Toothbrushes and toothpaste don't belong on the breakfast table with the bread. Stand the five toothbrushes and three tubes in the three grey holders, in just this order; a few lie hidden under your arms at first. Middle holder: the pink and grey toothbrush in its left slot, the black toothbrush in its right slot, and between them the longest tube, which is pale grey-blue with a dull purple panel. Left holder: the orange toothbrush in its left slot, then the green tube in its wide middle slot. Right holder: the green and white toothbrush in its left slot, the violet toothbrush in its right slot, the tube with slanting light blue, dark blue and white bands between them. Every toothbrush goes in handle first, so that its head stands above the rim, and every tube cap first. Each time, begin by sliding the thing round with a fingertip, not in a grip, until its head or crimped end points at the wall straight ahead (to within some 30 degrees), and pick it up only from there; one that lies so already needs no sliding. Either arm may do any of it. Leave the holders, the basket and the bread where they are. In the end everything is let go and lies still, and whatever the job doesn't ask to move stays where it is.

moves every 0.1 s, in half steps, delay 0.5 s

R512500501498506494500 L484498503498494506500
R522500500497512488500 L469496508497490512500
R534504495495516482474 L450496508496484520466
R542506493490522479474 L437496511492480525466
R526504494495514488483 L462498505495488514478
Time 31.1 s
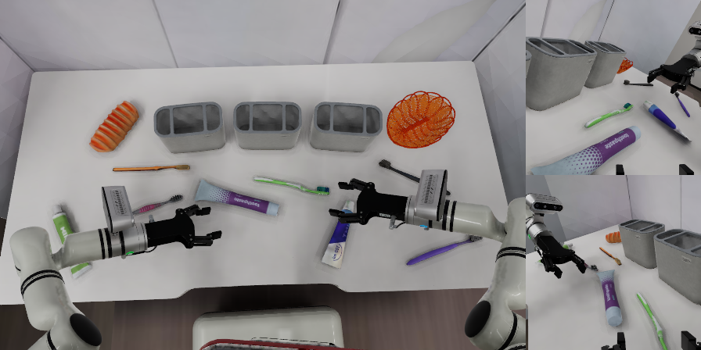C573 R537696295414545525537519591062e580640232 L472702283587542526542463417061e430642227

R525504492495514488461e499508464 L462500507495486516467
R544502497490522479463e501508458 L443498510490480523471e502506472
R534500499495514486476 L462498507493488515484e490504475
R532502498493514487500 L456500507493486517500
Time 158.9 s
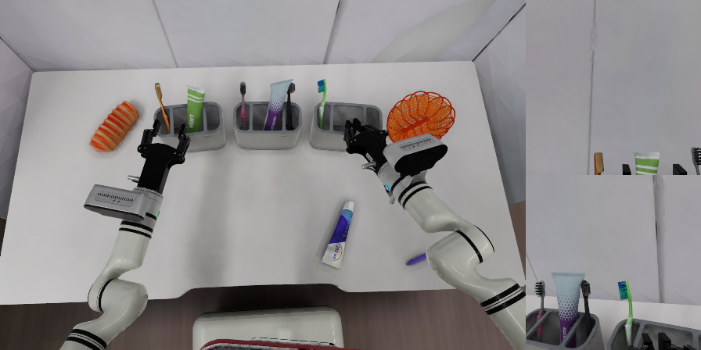C573 R545681331465543583594515532010e598635216 L452674327519508598598497481048e422642201

R563514455477506490500
R563514455479506490500
R563516455479506490500
R563516455477506492500
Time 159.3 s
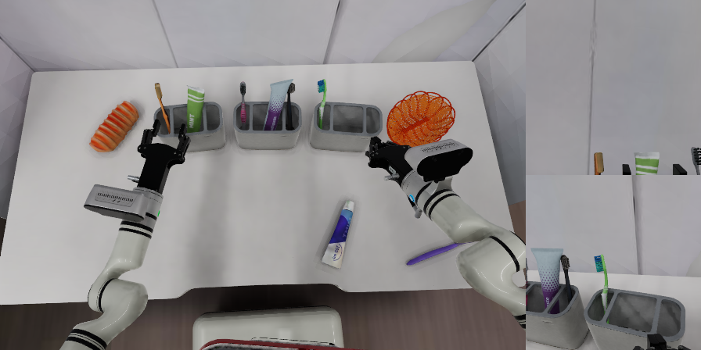C573 R558683321472559575596513526000e606628212 L452674327519508598598497481048e422642201

R561516457477504492500
R559516457479504492500e516472497
R561518457479506492500e512478495
R557522454477508494500
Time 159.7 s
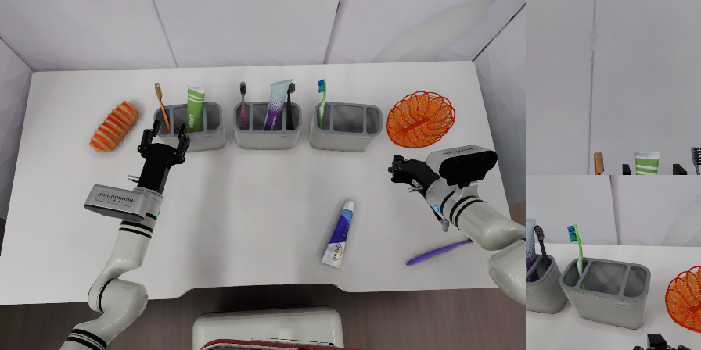C573 R569686313478571567597510521000e612621211 L452674327519508598598497481048e422642201

R559522455477506494500
R557520459477504494500
R557524457477504494500
R555524458480506496500e504488504
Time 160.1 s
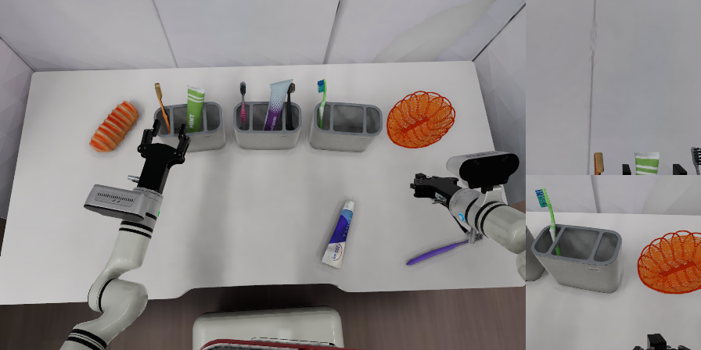C573 R580690303484582556598508516000e617614211 L452674327519508598598497481048e422642201

R555524458480506496500e502494504
R553526458478506496500
R553526458478506496500
R553526460480506496500
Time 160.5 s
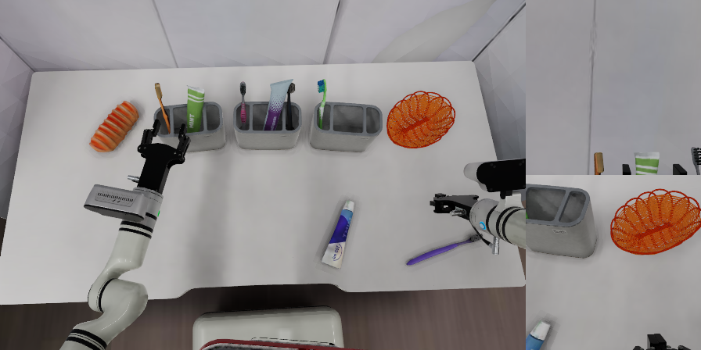C573 R592695294490590542599506511000e619609211 L452674327519508598598497481048e422642201

R530514478488504497500
R528516478488502499500
R536522471484502499500
R541526465482506497500
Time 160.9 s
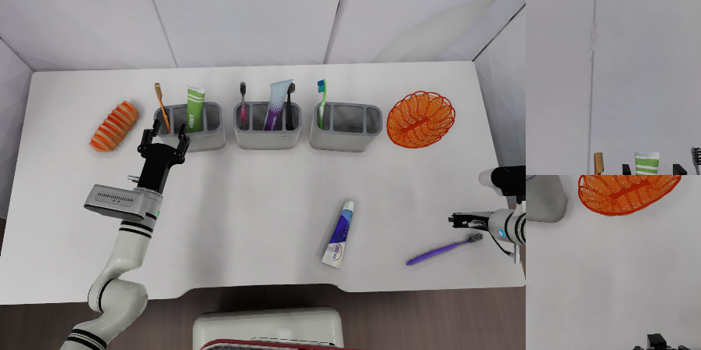C573 R603701285495596527600504507000e620607213 L452674327519508598598497481048e422642201

R527518480488504499500
R521516484492502499500
R517514485492502499500
R513512487492502501500
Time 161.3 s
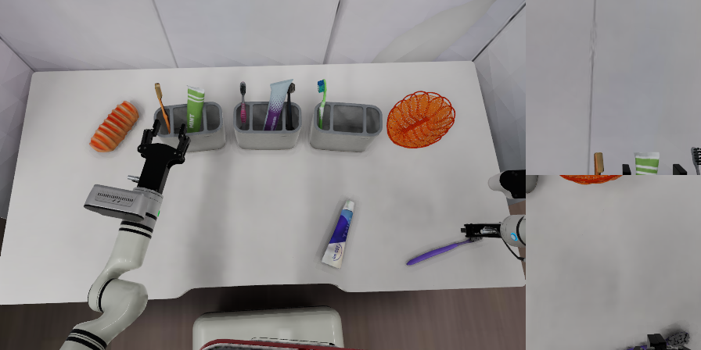C573 R611705278497599516600502505000e620606215 L452674327519508598598497481048e422642201

R509508491494502500500
R508506493
R506506494496500500500
R508506493
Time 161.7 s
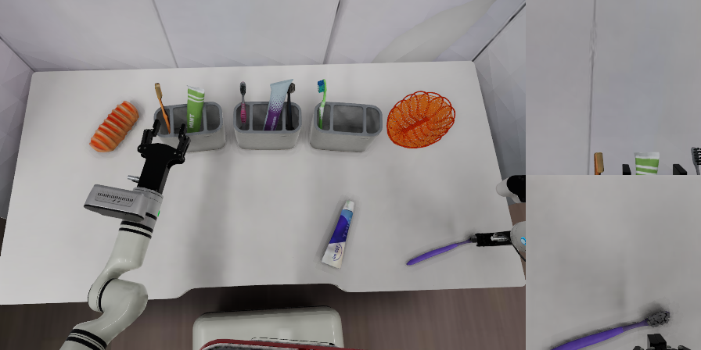C573 R618710272500600506600500502000e619607218 L452674327519508598598497481048e422642201

R506504496498502500500
R506504496498502500500
R506506496496502500500
hold
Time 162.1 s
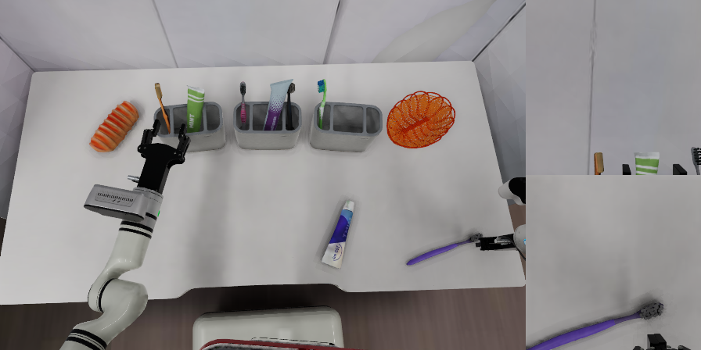C573 R620711271500600503600500501000e619607220 L452674327519508598598497481048e422642201

hold
hold
hold
hold
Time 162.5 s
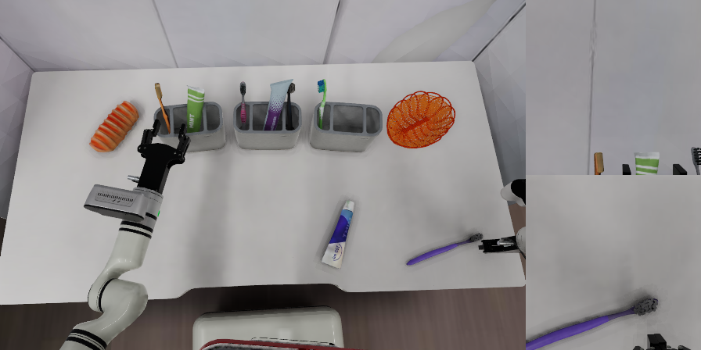C573 R623712269500600500600500500000e619608220 L452674327519508598598497481048e422642201

R500518500
R502536500
R500542500
R498540504
R495526508
R493514513
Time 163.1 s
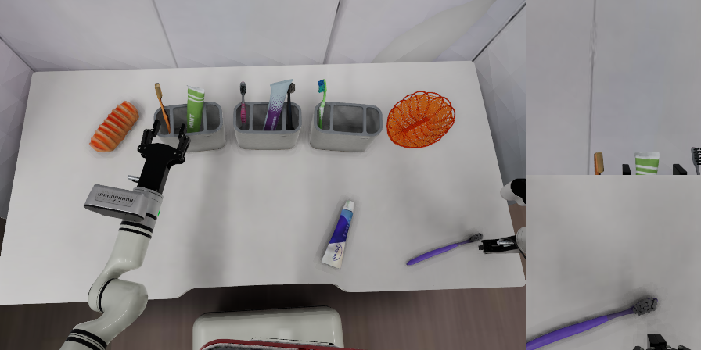C573 R623713269500600500600500500000e618609222 L452674327519508598598497481048e422642201

R492504525
R490502531
R485500541
R483500543
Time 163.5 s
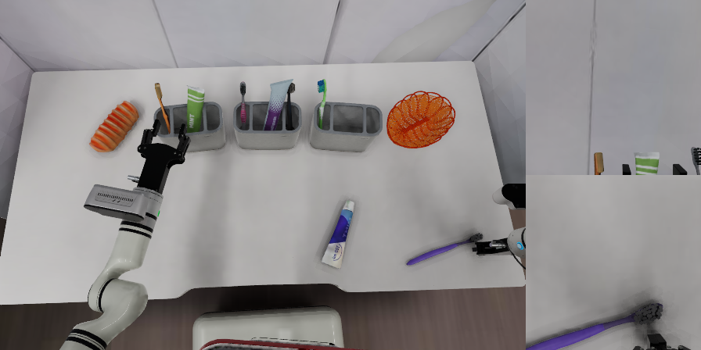C573 R623720269500600500600500500000e616613223 L452674327519508598598497481048e422642201

R478500548
R476500550
R470500550
R464500551
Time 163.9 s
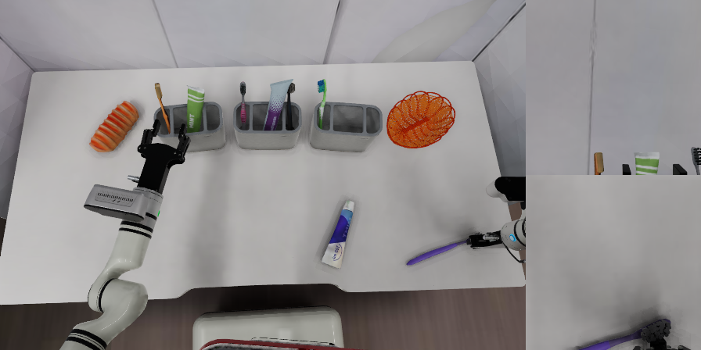C573 R621722274500600500600500500000e613614228 L452674327519508598598497481048e422642201

R458500547
R455500546
R451500542
R447500538
